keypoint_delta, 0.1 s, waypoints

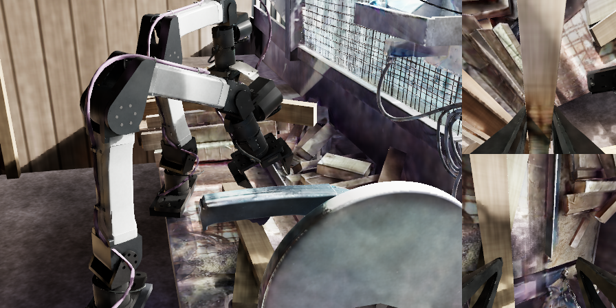R 83 493 1016, 37 88 29, 88 -44 20, 82. L -10 411 1394, 7 99 10, -47 13 -87, 25. Camera 665, 0 39 92, 100 0 0

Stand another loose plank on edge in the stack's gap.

R497516483413492458441561461 L460494567528494542495497500
